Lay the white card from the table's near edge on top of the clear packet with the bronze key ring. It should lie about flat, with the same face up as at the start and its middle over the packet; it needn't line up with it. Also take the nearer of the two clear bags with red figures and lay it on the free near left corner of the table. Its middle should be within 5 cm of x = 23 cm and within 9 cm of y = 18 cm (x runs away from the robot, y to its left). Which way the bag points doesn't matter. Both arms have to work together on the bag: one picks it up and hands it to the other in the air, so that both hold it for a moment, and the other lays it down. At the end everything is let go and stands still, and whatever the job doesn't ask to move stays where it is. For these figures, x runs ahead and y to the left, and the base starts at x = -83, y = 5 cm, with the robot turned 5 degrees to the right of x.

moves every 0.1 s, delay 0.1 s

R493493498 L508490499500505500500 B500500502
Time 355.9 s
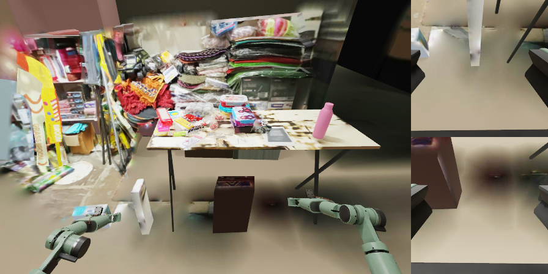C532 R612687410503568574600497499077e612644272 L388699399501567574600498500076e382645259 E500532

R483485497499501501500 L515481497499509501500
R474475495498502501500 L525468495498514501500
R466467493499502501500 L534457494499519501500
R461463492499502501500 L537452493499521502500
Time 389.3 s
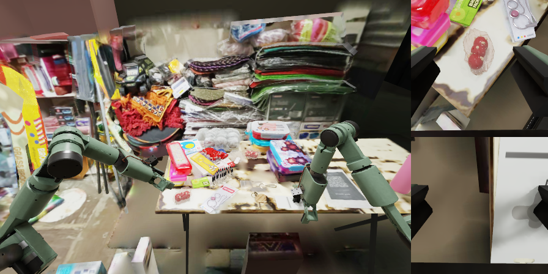C532 R588660367499600501505499600077e631617318 L467624375551577540562500421058e380618320 E500532

R500495495
R500490497
R500491508
R501493518502500500500
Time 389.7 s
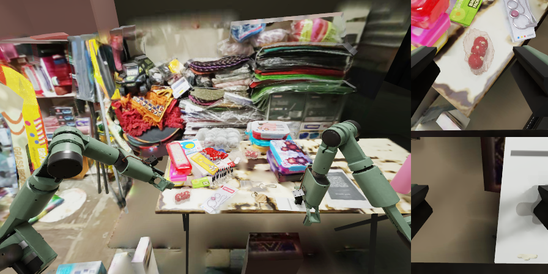C532 R588657366499600499505501600077e630616319 L467624375551577539562500421058e380618320 E500532

R501496521503500499495
R501498522502500499495
R500501515501500500495
R500503509
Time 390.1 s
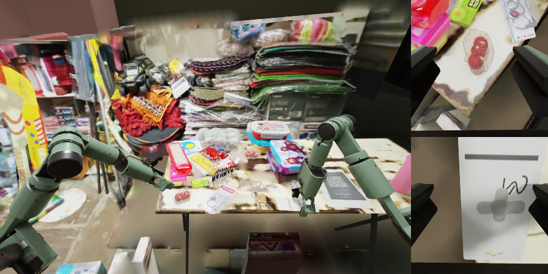C532 R588656374500600503505497600070e629614322 L467624375551577540562500421058e380618320 E500532

R500502504
hold
hold
hold
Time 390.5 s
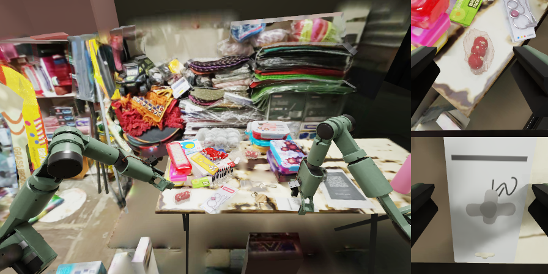C532 R589658375500600502506498600070e629613322 L467624375551577540562500421058e380618320 E500532

R500500501500501500500
R500501503499502500500
R500501503499503500500
R500501502
R500502501
R500503500
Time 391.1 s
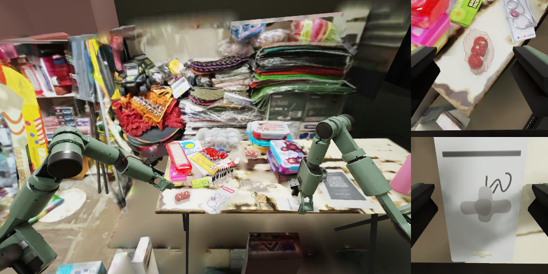C532 R589658376500600502508498600070e629613322 L467624375551577540562500421058e380618320 E500532

R500504500
R500503500
R500503500
R500503500
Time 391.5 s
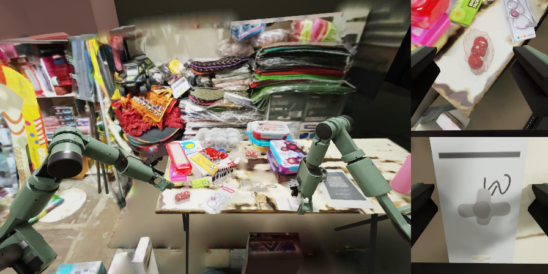C532 R589659377500600502508498600070e629613322 L467624375551577540562500421058e380618320 E500532

R500503500
R500503500
R500500500
R500500500
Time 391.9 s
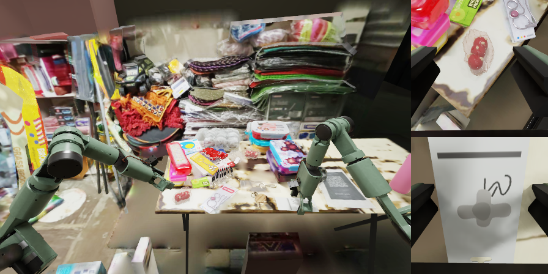C532 R589659377500600502508498600071e629613322 L467624375551577539562500421058e380618320 E500532

R500500499
R500499499
R500498500
hold
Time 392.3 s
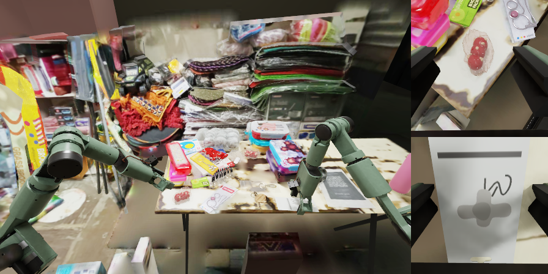C532 R589659377500600502508498600070e629614322 L467624375551577540562500421058e380618320 E500532

R500499499500500500495
R500500499500500500495
R500500498500500500492
R500499497500500500492
R500499498499500500492
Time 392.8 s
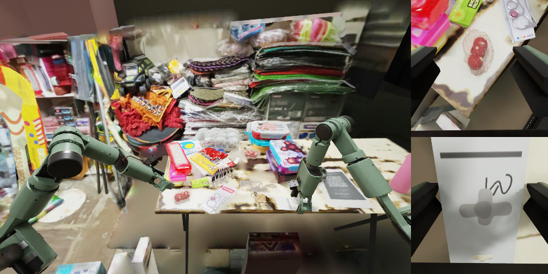C532 R589658377500600504508496600062e629613322 L467624375551577540562500421058e380618320 E500532

R500500498499500500492
R500501499500500500495
R500501499500500500495
R500500499499500500506
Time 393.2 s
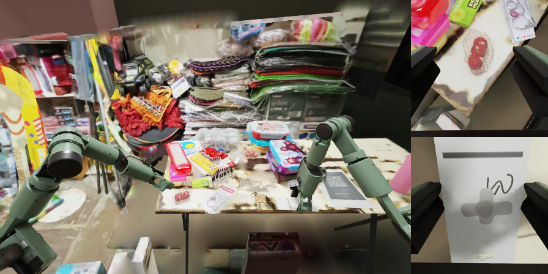C532 R589658377500600503508497600061e629613322 L467624375551577540562500421058e380618320 E500532

hold
hold
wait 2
R500493499
R500485499
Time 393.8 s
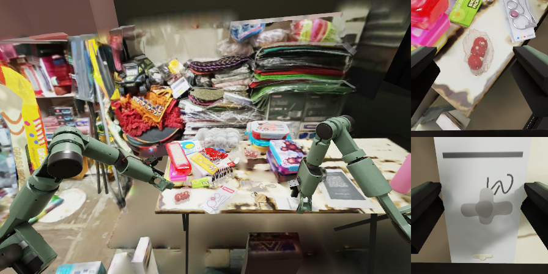C532 R589658376500600502507498600061e628612323 L467624375551577539562500421058e380618320 E500532

R494478502
R489474503
R474480505
R461488507
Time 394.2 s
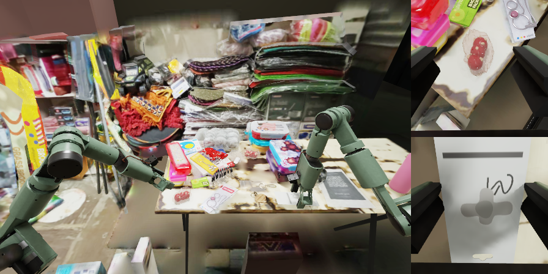C532 R583649377500600502508498600061e623609327 L467624375551577539562500421058e380618320 E500532

R455494508501501500500
R453497508
R454498510e456494507
R455498512e455492506
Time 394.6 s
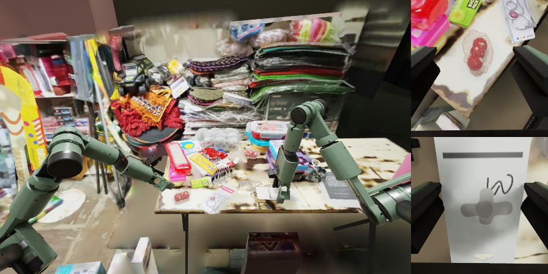C532 R564647381501600502509498600061e608605333 L467624375551577540562500421058e380618320 E500532

R464499521
R473500531
R486502537
R496504539
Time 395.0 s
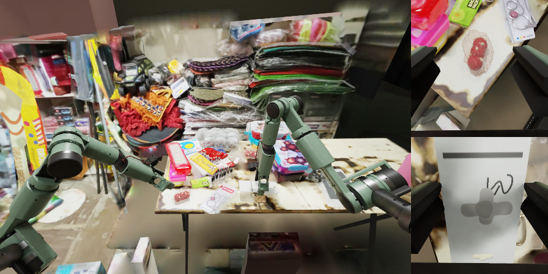C532 R553648393500600502508498600061e595599336 L467624375551577540562500421058e380618320 E500532

R499509527e484488504
R499513514
R499514505
R500511501
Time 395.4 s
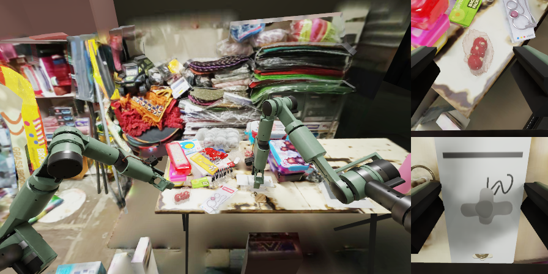C532 R553652401500600502509498600061e591595338 L467624375551577540562500421058e380618320 E500532

R500506500
hold
hold
hold
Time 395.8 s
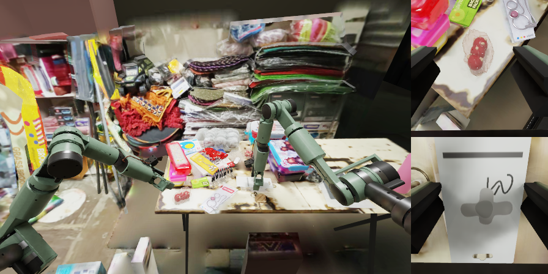C532 R553654401500600502509498600061e591596338 L467624375551577540562500421058e380618320 E500532

R500501499
R500503500
R500504500
R500503500
R500503500
R500503500e493503497
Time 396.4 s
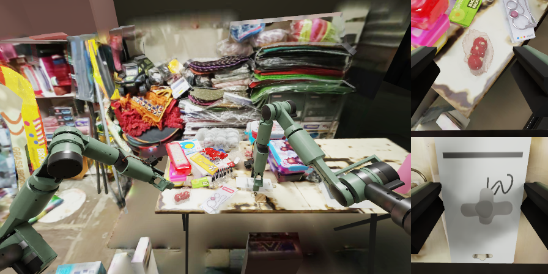C532 R553656401500600502509498600061e590596337 L467624375551577540562500421058e380618320 E500532

R500504500e492504496
R499505499
R500503499
R500500500
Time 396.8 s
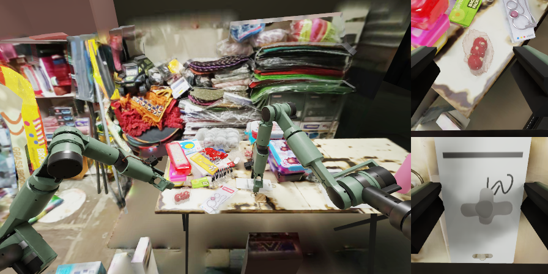C532 R553657401500600502508498600061e589597336 L467624375551577539562500421058e380618320 E500532

R500500500
R500500500
R500499500
R500498500
hold
R500498500500500500514
R500498499500501500512
R500498500500501500510
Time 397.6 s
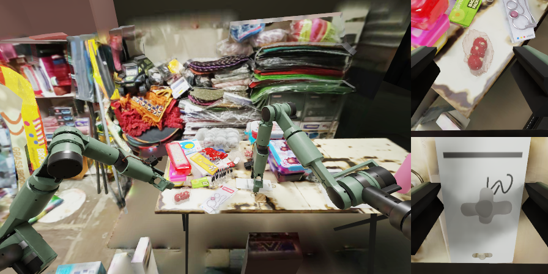C532 R553656401500600502509498600070e589597336 L467624375551577540562500421058e380618320 E500532

R500498500
R500491500
R500484500
R500472499e491489503
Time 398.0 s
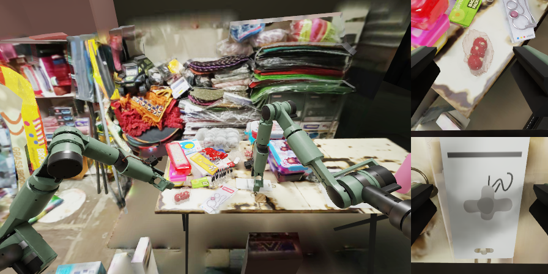C532 R552653401500600502509498600072e587596337 L467624375551577540562500421058e380618320 E500532

R500463498e472489498
R499457486
R497456472
R499464469
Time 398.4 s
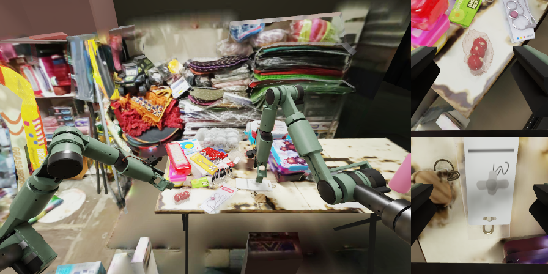C532 R553635395501600502510498600072e581594336 L467624375551577540562500421058e380618320 E500532

R500471468
R500480475
R500487483
R500494491
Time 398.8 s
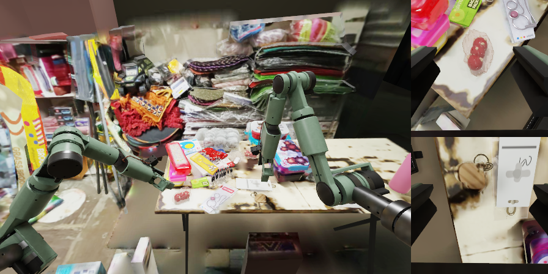C532 R553626385500600503510497600072e581595336 L467624375551577540562500421058e380618320 E500532

R500499498
hold
Re495499499
Re495499499
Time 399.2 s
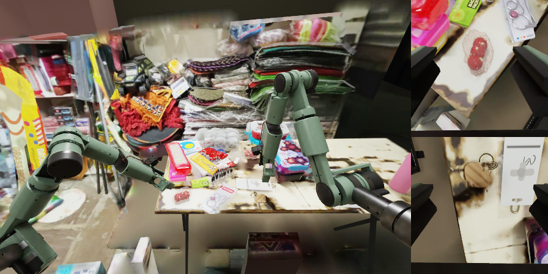C532 R553625384500600502509498600072e580595336 L467624375551577540562500421058e380618320 E500532

hold
hold
hold
hold
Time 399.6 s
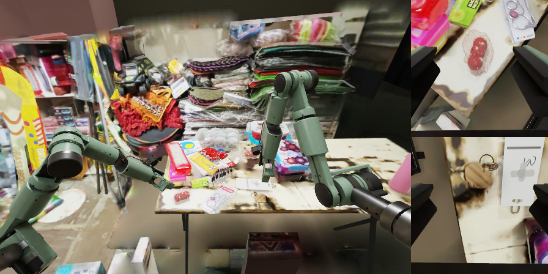C532 R553625384500600502510498600072e580595335 L467624375551577540562500421058e380618320 E500532

hold
hold
hold
hold
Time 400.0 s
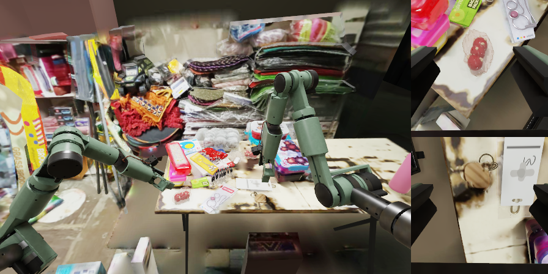C532 R553625384500600502510497600072e580595335 L467624375551577540562500421058e380618320 E500532

hold
hold
hold
hold
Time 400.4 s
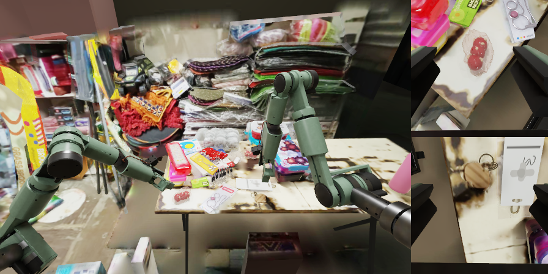C532 R553625384500600502510497600072e580595335 L467624375551577540562500421058e380618320 E500532

hold
hold
hold
hold
